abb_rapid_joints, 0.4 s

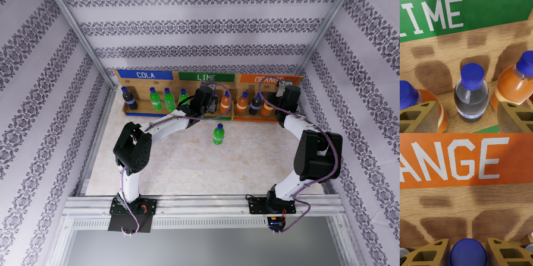R joints -9 97 60 13 -3 0, 500 -370 168, 90 -9 -43, -10 -99 -2, 28. L joints -39 115 90 -3 -19 -10, 475 -40 185, 84 -30 -46, -34 -94 -1, 49. Camera -104 1 848, 49 1 -87, 0 -100 -1
T_ROB_R: MoveAbsJ [-8.6,97.5,60.0,12.5,-2.5,0.1], vmax, fine, tool0;
T_ROB_R: g_MoveTo 28.3;
T_ROB_L: MoveAbsJ [-39.4,114.8,89.7,-2.8,-19.0,-9.9], vmax, fine, tool0;
T_ROB_L: g_MoveTo 48.6;

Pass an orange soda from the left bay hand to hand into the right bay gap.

T_ROB_R: MoveAbsJ [-8.6,97.2,60.2,11.3,-2.1,-0.3], vmax, fine, tool0;
T_ROB_R: g_MoveTo 0.0;
T_ROB_L: g_MoveTo 47.7;
